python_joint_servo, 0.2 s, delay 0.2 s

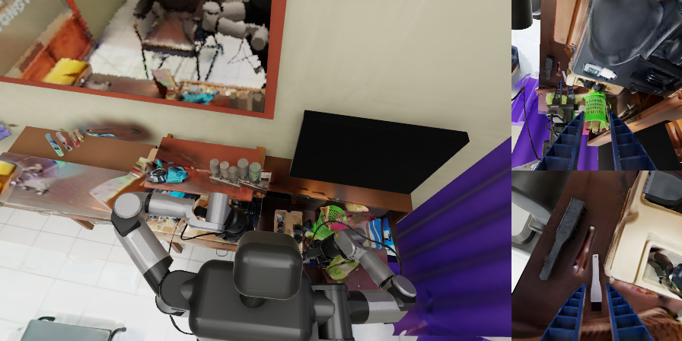R joints -17 -64 34 -100 94 -69 -1, 237 -241 24, -17 44 -88, 94 35 0, 26. L joints -92 69 -75 -137 -97 -55 65, 288 16 267, 17 -44 -88, 93 38 0, 30. Camera -85 1 1368, 50 3 -86, 9 -100 2
right.servo_j([-0.291, -1.115, 0.585, -1.741, 1.639, -1.204, -0.020])
right.gripper.move(0.026)
left.servo_j([-1.604, 1.213, -1.302, -2.386, -1.687, -0.951, 1.133])
left.gripper.move(0.030)

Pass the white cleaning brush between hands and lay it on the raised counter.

right.servo_j([-0.291, -1.094, 0.600, -1.730, 1.657, -1.193, -0.018])
right.gripper.move(0.025)
